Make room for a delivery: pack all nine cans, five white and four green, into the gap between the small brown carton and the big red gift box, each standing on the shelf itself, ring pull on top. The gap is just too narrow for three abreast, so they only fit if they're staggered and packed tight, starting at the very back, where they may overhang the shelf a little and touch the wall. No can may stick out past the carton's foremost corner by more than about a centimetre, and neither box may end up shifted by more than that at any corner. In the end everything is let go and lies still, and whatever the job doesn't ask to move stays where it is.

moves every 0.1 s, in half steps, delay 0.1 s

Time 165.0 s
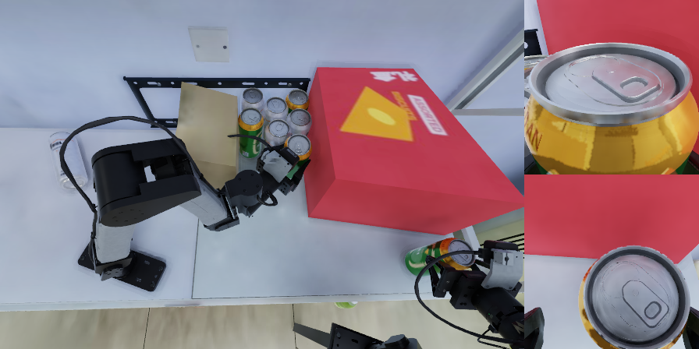C563 R602638273501567574600502497092 L526639337568499573573505432066

R529508515500510491500 L510520503505504496490
R526498511501508489500 L510518503505504496490
R521498506500506491491 L510526503503502499490
R516500504497506492491 L508530502502502501490
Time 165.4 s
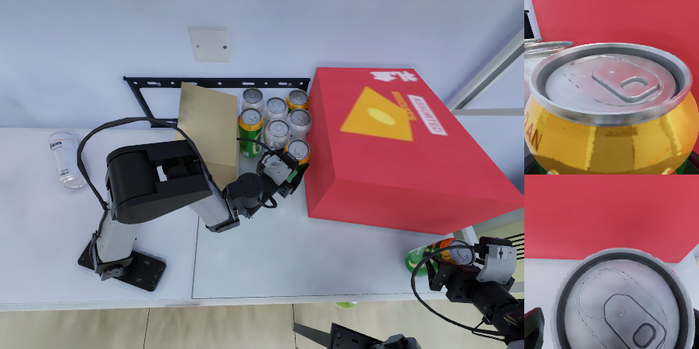C563 R604641275502567574600503495090 L527644337569501573573507431066

R508502502498504495460 L504554502496502512490
R504502500499502497460 L498584499490500524490
R503502499498502499460 L492584494487500529514
R501504498498502499460 L485582486485498533510
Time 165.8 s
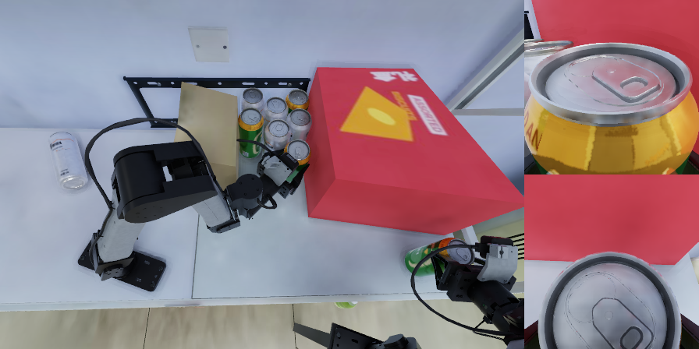C563 R604641276503567574600502495067 L527644337569499573573506431066

R509488509504500493460 L485554486489498526509
R515474519511500488490 L481526488494496517500
R508444520512498486490 L469516477495496515500
R503420520513498484490 L459520466494496517500
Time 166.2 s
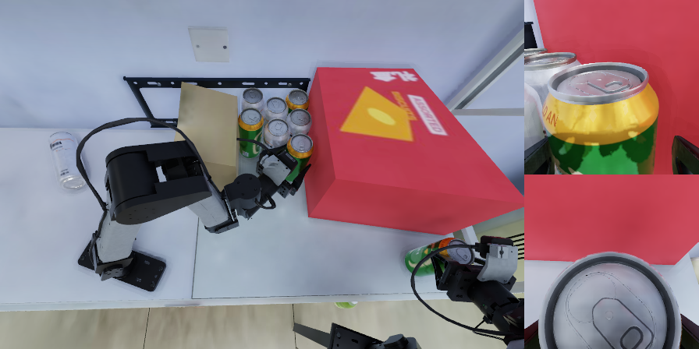C563 R604641276503567574600502495067 L526640336569496573573505431076

R499402520514496482490 L455532461492498521500
R507402522517498480490 L466548474493496523500
R497416523514496480490 L472560475491498527510
R486436522510496485490 L475570474489498530510
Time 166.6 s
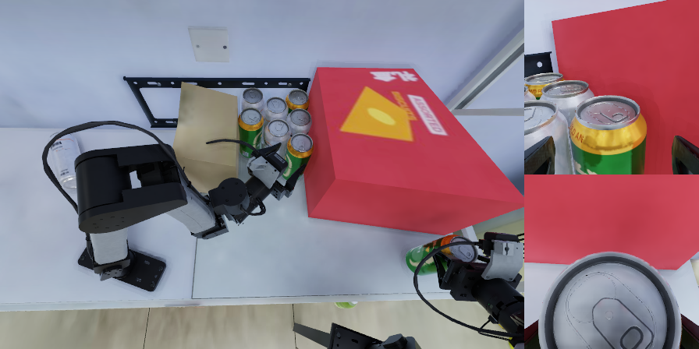C563 R602635276502567574600501496067 L521632331568490573573502432078

R480444521508496488490 L474570471488500532506
R488444519508498488490 L479566476489500530500
R499440520510500485490 L481570479491500531500
R504440522513500484490 L484578483490500533500
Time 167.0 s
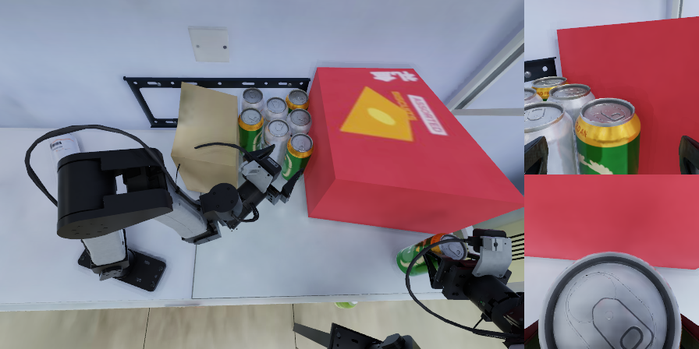C563 R596635276497570571600504500067 L517630327568489572573501431085

R506440523513500484490 L486580484490500533500
R511436526518500482490 L490578488490498533500
R518430531523500481490 L493578492490498533500
R522430531524500479490 L496578495490498533500
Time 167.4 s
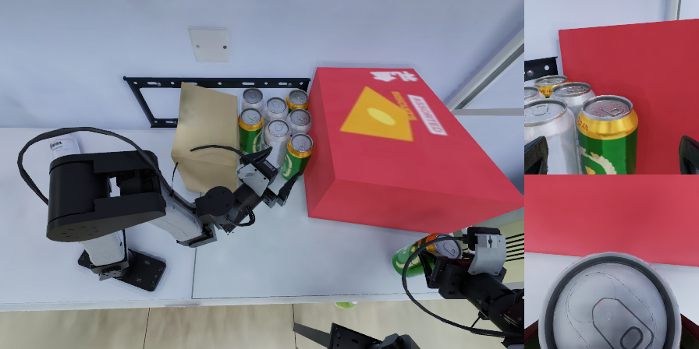C563 R593634276496572570600505501067 L516629325568490572573501431085

R522430531524500479490 L496582495490500533500
R522432531524498479490 L496582495490500533500
R525432531524498479490 L496584495490500533500
R525432531524498479490 L497584496490500533500
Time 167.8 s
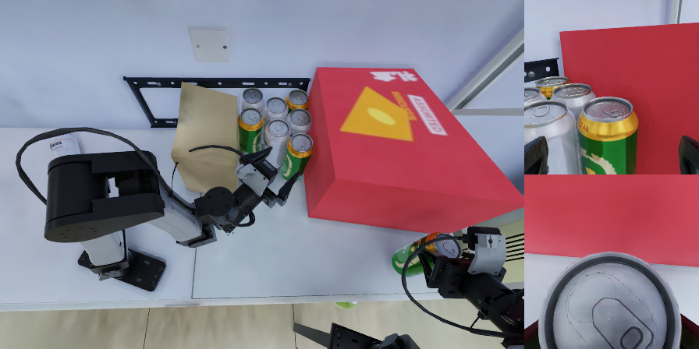C563 R593634276496572570600506501067 L516629325568489573573500432085

R525432531524498479490 L497582496490500533500
R522432531524498479490 L497584496490500533500
R522432531524498479490 L497584496490500533500
R521440529522498480490 L497584496490500533500
R517450524520498483490 L497584496489500535500
R515454523519498485490 L497584496489500535500
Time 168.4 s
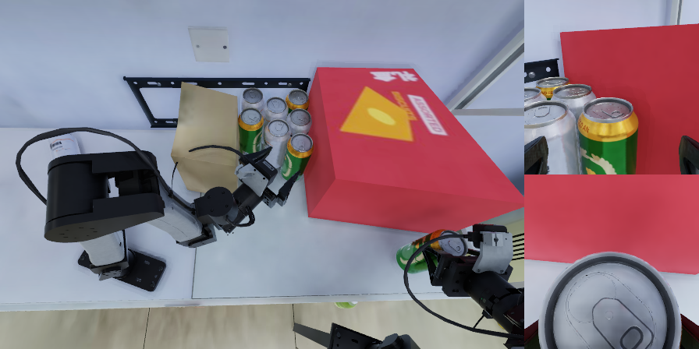C563 R594632277498570572600502501067 L515629325568489573573500432085

R515454523519498485490 L499580497490500533500
R515454523519498485490 L499576497491500531500
R515454523519498485490 L499576497491500531500
R515454523519498485490 L499576497491500531500
